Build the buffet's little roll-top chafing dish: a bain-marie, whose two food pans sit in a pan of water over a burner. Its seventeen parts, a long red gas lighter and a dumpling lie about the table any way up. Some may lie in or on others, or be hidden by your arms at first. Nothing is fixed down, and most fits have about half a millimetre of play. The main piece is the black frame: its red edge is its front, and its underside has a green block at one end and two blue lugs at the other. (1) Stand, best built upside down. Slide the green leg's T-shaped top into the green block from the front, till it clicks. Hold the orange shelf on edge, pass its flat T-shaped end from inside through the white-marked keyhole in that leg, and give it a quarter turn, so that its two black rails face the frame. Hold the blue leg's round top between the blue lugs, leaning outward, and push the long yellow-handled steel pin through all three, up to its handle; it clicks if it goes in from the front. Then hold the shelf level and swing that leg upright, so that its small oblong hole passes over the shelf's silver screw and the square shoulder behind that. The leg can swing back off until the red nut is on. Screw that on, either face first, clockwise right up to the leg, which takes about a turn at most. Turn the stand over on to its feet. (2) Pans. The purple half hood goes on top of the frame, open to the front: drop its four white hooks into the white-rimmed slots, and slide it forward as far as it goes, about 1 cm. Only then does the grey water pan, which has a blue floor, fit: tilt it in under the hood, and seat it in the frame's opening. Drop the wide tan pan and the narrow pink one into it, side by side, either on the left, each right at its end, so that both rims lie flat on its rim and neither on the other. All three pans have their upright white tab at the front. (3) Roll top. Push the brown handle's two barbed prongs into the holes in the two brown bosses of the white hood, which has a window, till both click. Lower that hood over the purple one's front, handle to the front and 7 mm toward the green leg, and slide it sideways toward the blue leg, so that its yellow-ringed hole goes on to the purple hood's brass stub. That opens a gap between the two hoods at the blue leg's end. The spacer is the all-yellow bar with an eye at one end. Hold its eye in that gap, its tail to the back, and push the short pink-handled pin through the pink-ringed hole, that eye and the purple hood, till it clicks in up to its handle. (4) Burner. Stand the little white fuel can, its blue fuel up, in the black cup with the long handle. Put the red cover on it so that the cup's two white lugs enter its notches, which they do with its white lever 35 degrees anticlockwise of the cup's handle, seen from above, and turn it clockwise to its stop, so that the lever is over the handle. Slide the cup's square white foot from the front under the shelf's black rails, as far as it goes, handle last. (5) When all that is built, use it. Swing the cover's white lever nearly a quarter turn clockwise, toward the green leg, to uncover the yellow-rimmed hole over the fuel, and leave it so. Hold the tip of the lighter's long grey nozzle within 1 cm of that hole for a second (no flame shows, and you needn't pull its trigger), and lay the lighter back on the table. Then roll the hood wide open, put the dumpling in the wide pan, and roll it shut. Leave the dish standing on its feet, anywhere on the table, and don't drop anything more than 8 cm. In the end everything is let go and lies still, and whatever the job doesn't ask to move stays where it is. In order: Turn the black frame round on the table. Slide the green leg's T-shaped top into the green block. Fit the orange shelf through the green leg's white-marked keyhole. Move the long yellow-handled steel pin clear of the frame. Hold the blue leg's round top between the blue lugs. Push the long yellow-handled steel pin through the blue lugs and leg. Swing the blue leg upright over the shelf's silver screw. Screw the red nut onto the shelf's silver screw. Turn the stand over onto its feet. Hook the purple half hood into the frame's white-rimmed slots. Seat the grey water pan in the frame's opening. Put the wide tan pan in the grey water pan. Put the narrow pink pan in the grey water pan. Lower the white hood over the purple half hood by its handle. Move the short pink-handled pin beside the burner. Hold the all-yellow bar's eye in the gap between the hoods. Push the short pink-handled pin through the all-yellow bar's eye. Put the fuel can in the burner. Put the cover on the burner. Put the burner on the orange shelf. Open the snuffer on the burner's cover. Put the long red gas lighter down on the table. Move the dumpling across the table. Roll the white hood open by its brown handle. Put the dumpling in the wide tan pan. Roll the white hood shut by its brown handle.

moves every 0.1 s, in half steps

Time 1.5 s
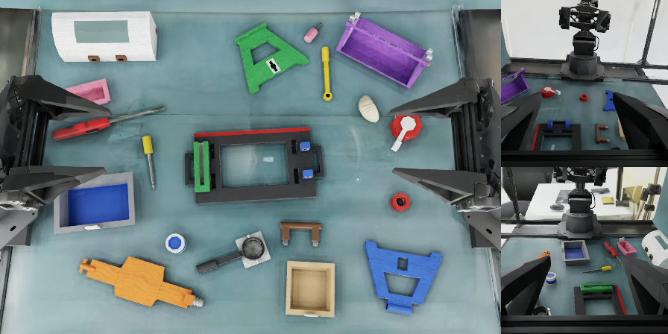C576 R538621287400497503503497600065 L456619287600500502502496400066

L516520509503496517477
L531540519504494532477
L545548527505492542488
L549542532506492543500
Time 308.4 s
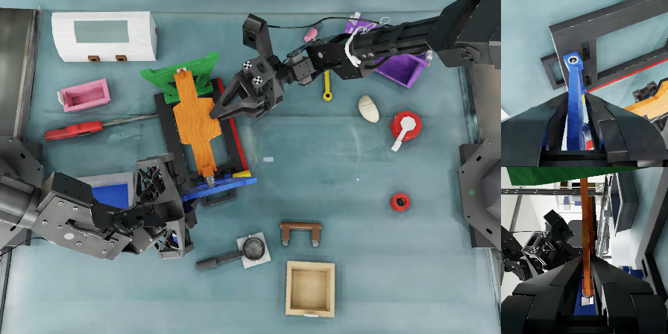C576 R480672314412500452500600501005 L474679284533584542484461591013

R502494497499498502496 L493502507
R501492498495498504496 L493502507497498500500
R502494497493498503496 L493500507494500501500
R501496498493498503496 L494500508493498500500
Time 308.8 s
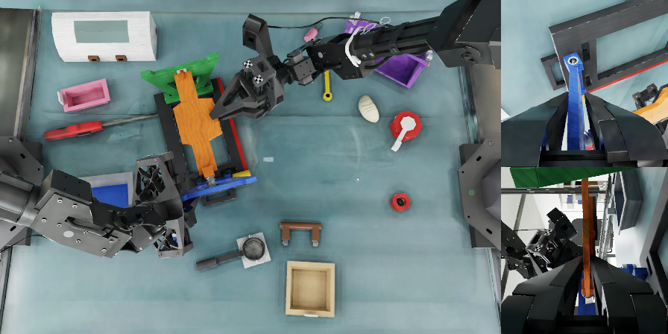C576 R480671313413499451500600498005 L474679284533585541484462591013

R500498500493500503496 L494500508494498498500
L493500507
L493500507496500499500
R500506500 L493500507494498501500
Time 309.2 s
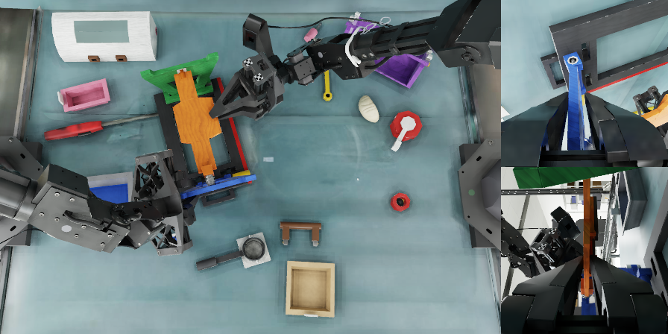C576 R480670313412497452499600497005 L474679285534586539484464592013

R501506498 L493502507493498500500
R498504499 L494500508494498498500
R498506499 L494500508
R498506499 L494502508496500499500
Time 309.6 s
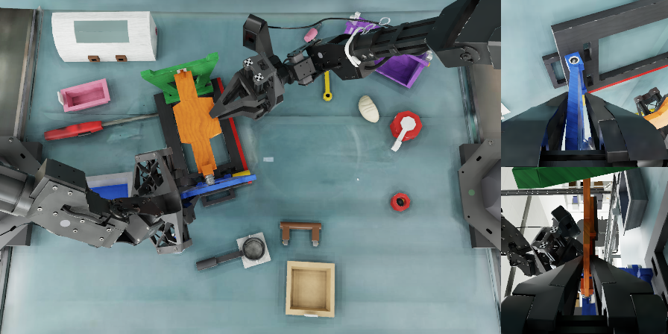C576 R480670313412497452499600496005 L474679285535586536484467593013

R500504497 L494502508494500501500
R500506497 L493500510493498500500
R500506497 L491500509
R500506497 L493500510
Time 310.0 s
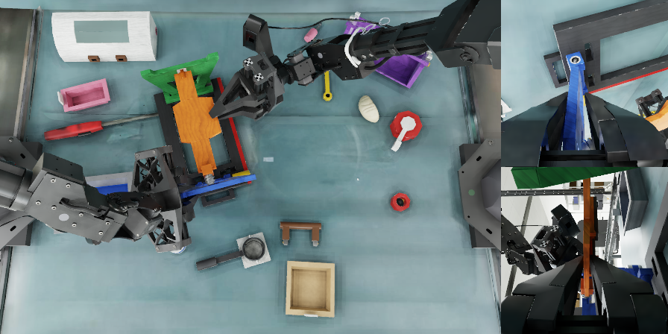C576 R480670313412496452498600496004 L474679285535587534484470594013

R500504497 L494502508
R500504497 L494500508
R500504497 L494500508
R500504497 L494500508
R500504497 L494500508
R500504497 L494500508
R500504497 L495500507
L495502507
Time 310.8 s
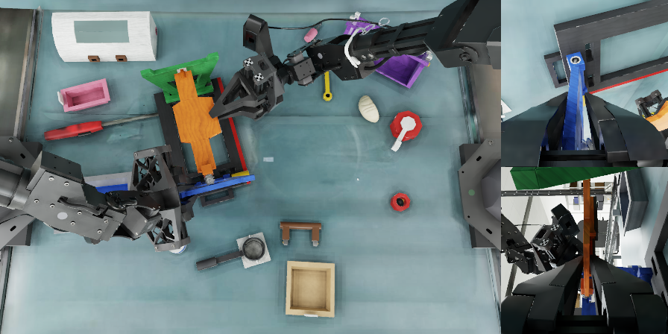C576 R480670313412496452498600496004 L474679285535588533484471594013

L498500506
L498500506
R500504497 L498502506
L501500506
L501500506
L501500506
L501500506
L501500506
L501500506
L499500504
L499502504
L499500504
L499500504
L499500504
L499500504
L499500504
L499500504
R500500500502500501496 L500500503506498502500
R498502499 L502502501510500502500
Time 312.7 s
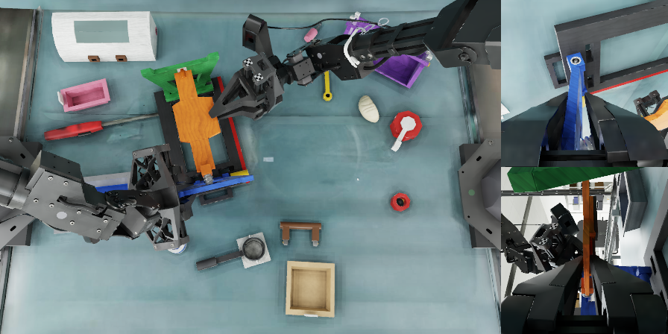C576 R480670314412496452498600496004 L473679286534587535483470594013

R498504496503500500496 L502500501503500500500
R496504492504498501496 L504500498494502498500
R499502492 L503500500492500497500
R501500496502496501496
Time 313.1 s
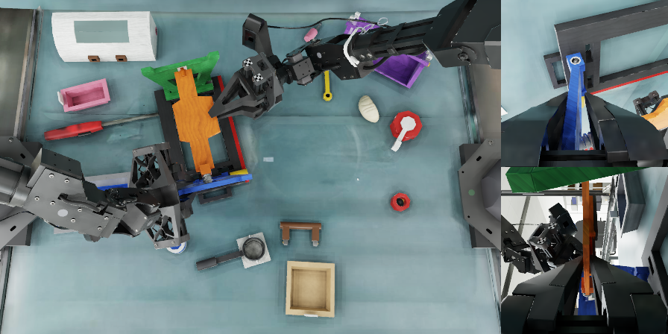C576 R480671314412497452498600498004 L473679286534588534483471594013

R502500494502494501496 L502500497503500500500
R502500494500494500496 L503500492509502501500
R502500494 L502498494503502500500
R502500494 L502500497494502498500
